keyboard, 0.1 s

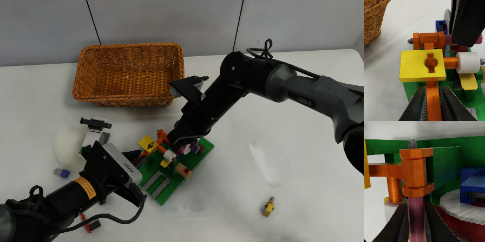R -10 572 292, -52 83 -20, 57 51 65, 12. L -93 563 250, 58 46 68, 76 1 -65, 12. Camera 684, 0 85 52, 100 0 0

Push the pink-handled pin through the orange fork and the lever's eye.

R> z13 L> z13
